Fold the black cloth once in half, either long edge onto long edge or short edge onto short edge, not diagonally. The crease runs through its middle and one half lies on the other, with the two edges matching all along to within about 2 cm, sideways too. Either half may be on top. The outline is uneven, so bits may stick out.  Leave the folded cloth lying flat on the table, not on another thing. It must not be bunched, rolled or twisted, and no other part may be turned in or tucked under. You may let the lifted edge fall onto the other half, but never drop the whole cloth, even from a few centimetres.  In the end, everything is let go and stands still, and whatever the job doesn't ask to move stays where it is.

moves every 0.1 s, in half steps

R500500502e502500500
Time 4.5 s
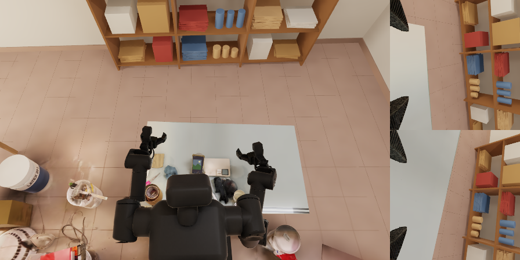C563 R574836394478558578596501526095e562796264 L434834420513557582599500485095e423797286

R496498504e506500502
R493496509502500502500e512498501
R487494513502500504500e518496503
R485496513500502504500e522496504
R481498514500502506500e528494504
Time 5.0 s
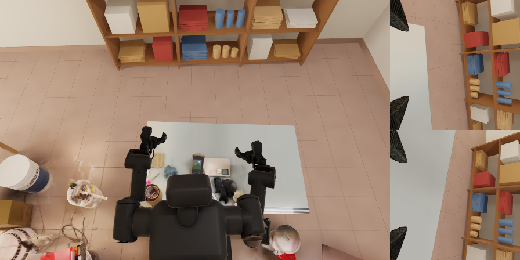C563 R572836396477557579597504525095e564796264 L434834420513557582599500485095e423797286

R477496514500500506500e533492505
R477502510496502504500e537490507
R474508506494502504500e541488507
R470510500492500507500e543486509
R471518492488500505500e545484508
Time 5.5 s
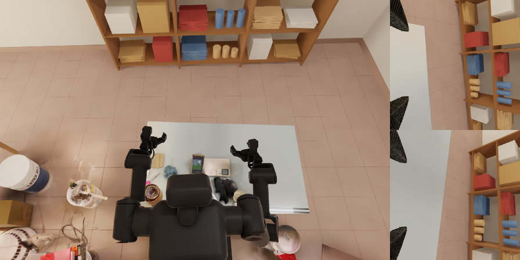C563 R564837398475558577597512522095e575793266 L434834420513557582599500485095e423797286

R471524486486500503500e547482508
R470528476484500503500e547480508
R473536466480500502500e549478508
R476542454476500500500e549474510
R480544445474500498500e547474510
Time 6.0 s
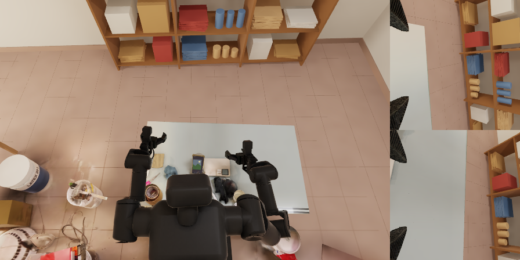C563 R556846389474570566597519517095e586787268 L434834420513557582599500485095e423797286

R485544437473498494500e545472510
R490544429471498492500e545470510
R496542422471498492500e543470511
R503538417471496490500e541468509
R509536413471496490500e539468509
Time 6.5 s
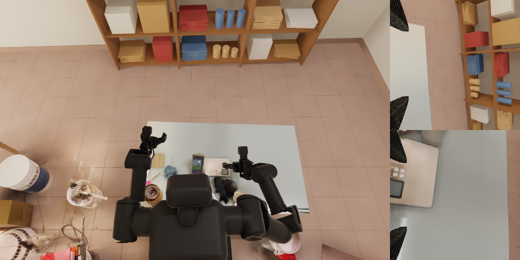C563 R554856369478586546597518513095e596780270 L434834420513557582599500485095e423797286

R515530415471496488500e535470509
R519526414473496488500e531472510
R520518422475496490500e529472508
R522514426477496490500e525474508
R523512434479494490500e521476506
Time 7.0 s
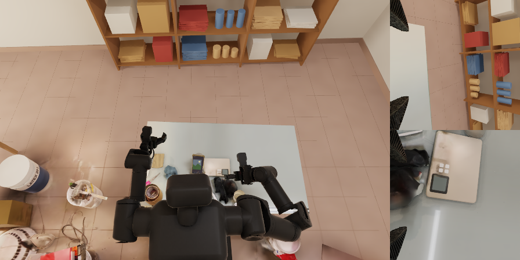C563 R558861349485596524598513513095e603773271 L434834420513557582599500485095e423797286

R522508444483496491500e519480507
R519504456487496493500e514484505
R513502467489498493500e510488503
R508500479494498496500e506494504
R504500494e502496502
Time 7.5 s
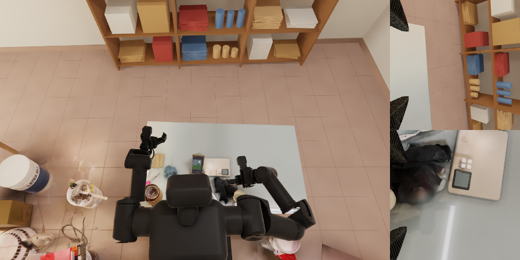C563 R561862340489598514599509514095e606770272 L434834420513557582599500485095e423797286

hold
hold
hold
hold
R502506498498500498460
R504510496496500498460
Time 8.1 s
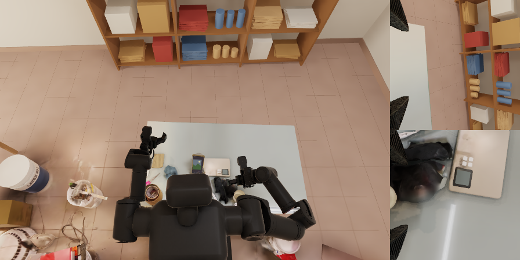C563 R562863339490599514599508514083e606770272 L434834420513557582599500485095e423797286

R502510498498500500460
R500510498498502500460
R502512494496502500474
R500510494496500500484
R500510498498500500494
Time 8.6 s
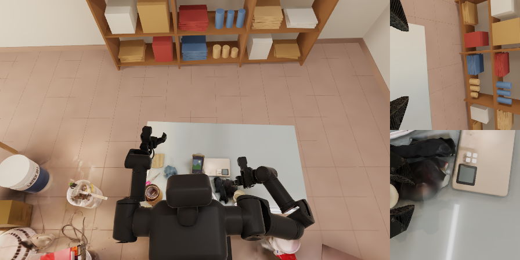C563 R562865338490599511599508513034e606771273 L434834420513557582599500485095e423797286

R500512498
R500510496498500500500
R502510494496500500500
R502512494
R500510498496500500500
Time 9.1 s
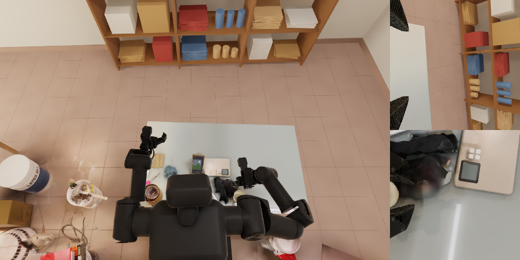C563 R563868337490599509599508513034e605771273 L434834420513557582599500485095e423797286

R500512496
R500512498496500500500
R500510496
R500510498
R500512498498502500500
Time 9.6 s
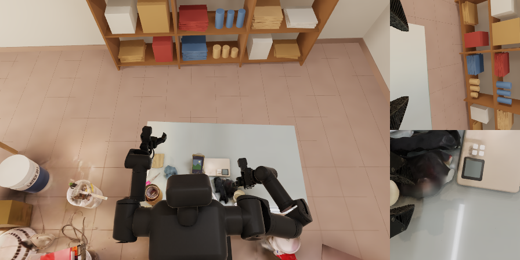C563 R564871336491599507599508513034e604772274 L434834420513557582599500485095e423797286

R500510496
R498508498
R498510500
R498512500
R496512500
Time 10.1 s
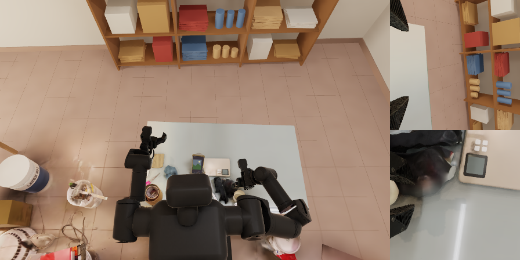C563 R565874336491599506599508512034e604773274 L434834420513557582599500485095e423797286

R496512502
R496512502
R496510502
R496510502
R496512500
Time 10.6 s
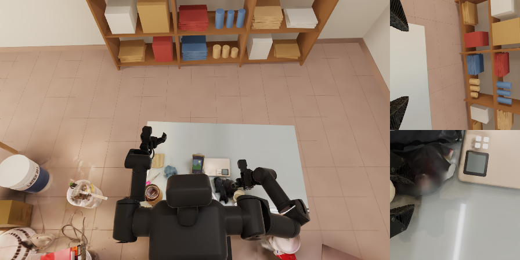C563 R564876336491599506599508512034e603774275 L434834420513557582599500485095e423797286

R496512500
R496510500
R496510502
R498512502
R498512502
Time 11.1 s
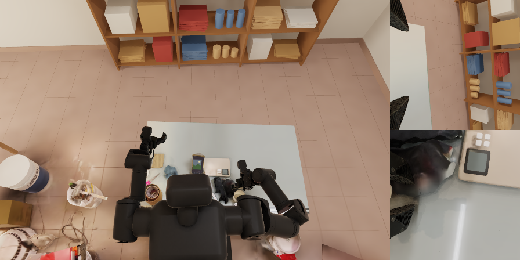C563 R564879336491599506599509512034e602775275 L434834420513557582599500485095e423797286

R500500500
R500500500
hold
hold
R500500500500500500485
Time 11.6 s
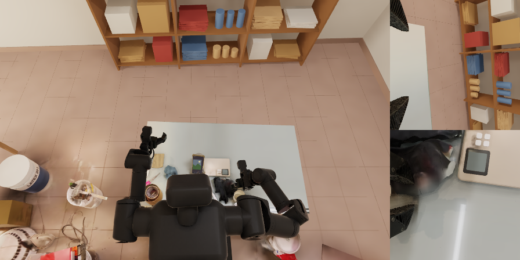C563 R564879336490599506599509512032e602775275 L434834420513557582599500485095e423797286

R498500500500500500485
R496500500500500500477
R498500500500500498484
R502500498500500498483
R504502498500500498488
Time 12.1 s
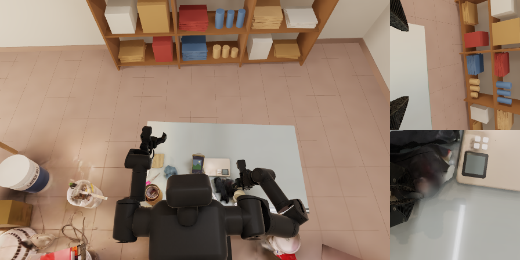C563 R563878336490599506599509512011e602775275 L434834420513557582599500485095e423797286

R502502496500500500489
R502502496500500500490
R502502496498500500490
R502502496
R502502496
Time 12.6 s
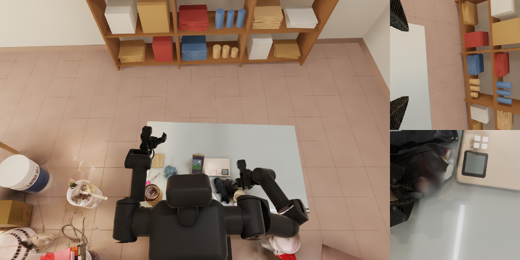C563 R563878336490599506599509512011e602775275 L434834420513557582599500485095e423797286

R502504496
R502504496
R502502496
R502502496
R502502496
R502502496
R500470494506500498490
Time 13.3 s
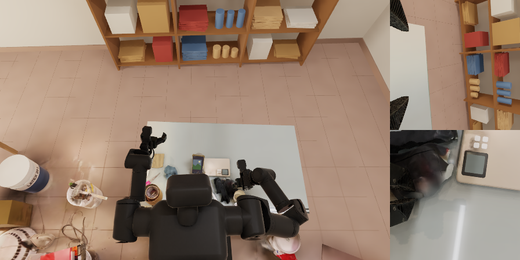C563 R563878336490599506599509512010e602775275 L434834420513557582599500485095e423797286

R498438494512498497490
R489432487520492496492
R484440481526488496492
R465450467522480498492
R457456463518476497492
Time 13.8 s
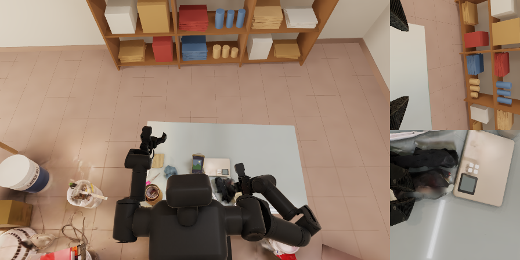C563 R558862334492596526597502523009e609766264 L434834420513557582599500485095e423797286

R449470466512474497492
R445480468508474497492
R446494472502478498492
R450502478500484498492
R451508488502486496492
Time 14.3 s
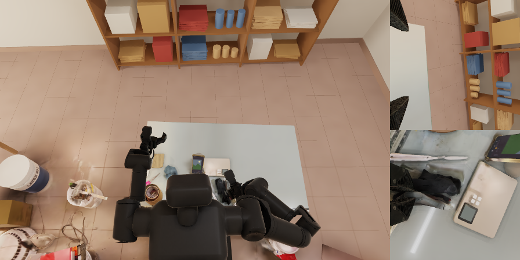C563 R547860328490595528591497541009e608767263 L434834420513557582599500485095e423797286

R451514488500486496492
R465508495500492500492
R476510500496488494492
R476516496493482487492
R470510504495486492492
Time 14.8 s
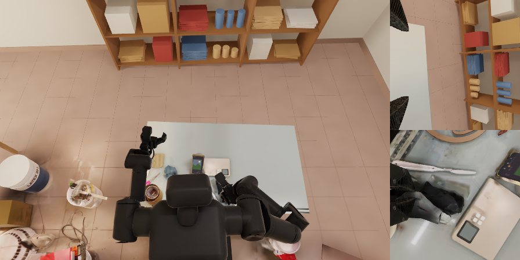C563 R540864325494597523585492552009e601776268 L434834420513557582599500485095e423797286

R474508506493490492492
R486512503491490487492e470526553
R480512506491492489492e473520558
R488508505495494492492
R490510505496496494492
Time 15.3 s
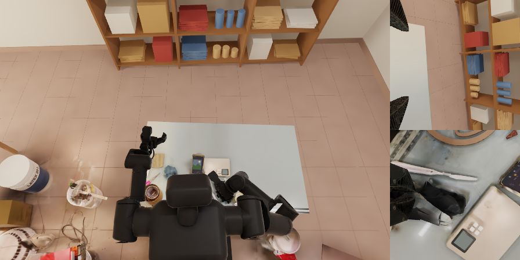C563 R538866326503598518580487558009e595781278 L434834420513557582599500485095e423797286

R494514498493498492492e491502537
R492516499493498492492e494498545
R498514498493496492492
R500508498
R500504498
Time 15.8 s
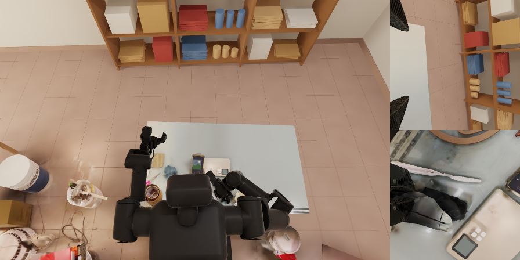C563 R537869326508599513579486560009e592782284 L434834420513557582599500485095e423797286

hold
hold
hold
hold
R500500500500500502514
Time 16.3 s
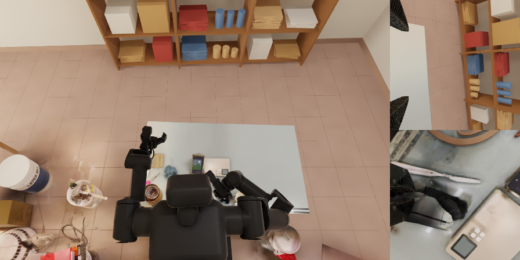C563 R537869326507599513579486560009e592782284 L434834420513557582599500485095e423797286

R500500500500500500514
R504500500500502500511
R500500500500502500505
hold
hold
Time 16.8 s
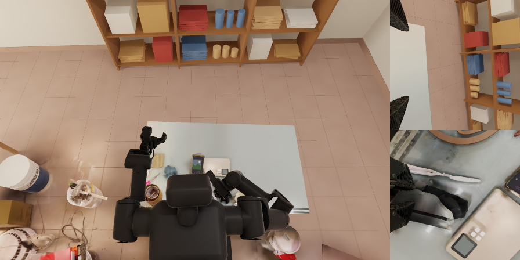C563 R537868326508599514579486560022e592782284 L434834420513557582599500485095e423797286

hold
hold
R500482500
R500464500
R508442505506498504528e541462515
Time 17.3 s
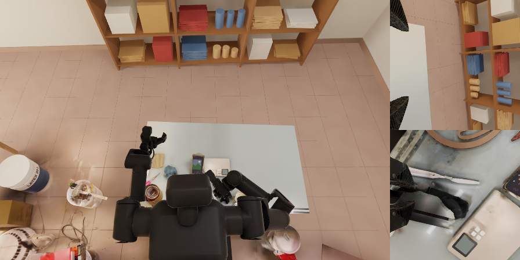C563 R536865325507599513579487559022e593782284 L434834420513557582599500485095e423797286

R519424513512498505528e561442513
R546412520516498501540
R558408523516500501533
R543444517510500501523
R520484504502500500511e520472502
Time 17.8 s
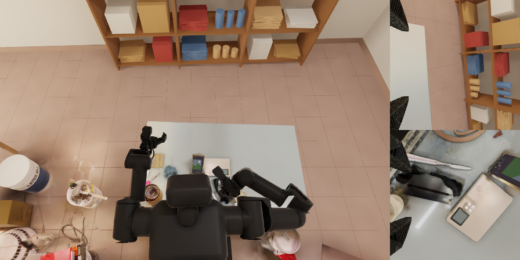C563 R544846329503597523580484558073e607767284 L434834420513557582599500485095e423797286

R504500498e507490508
hold
R504498502
R504500502
hold
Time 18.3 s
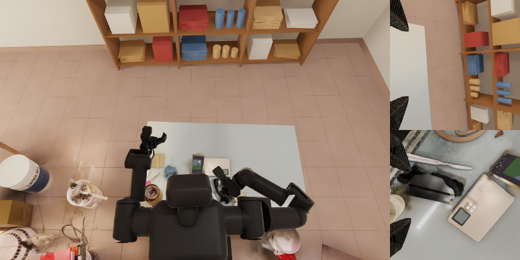C563 R544846329503597523580484558075e608766285 L434834420513557582599500485095e423797286

hold
hold
hold
hold
hold
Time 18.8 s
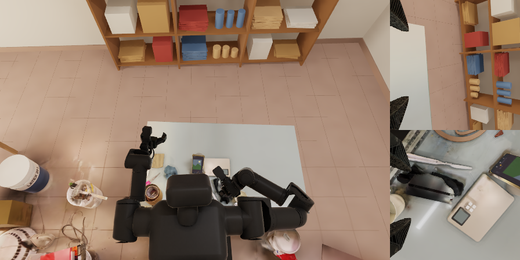C563 R544846329503597523580484558075e608766285 L434834420513557582599500485095e423797286

hold
hold
hold
hold
hold
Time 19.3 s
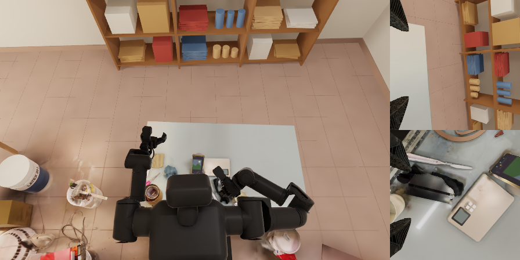C563 R544846329503597523580484558075e608766285 L434834420513557582599500485095e423797286

done
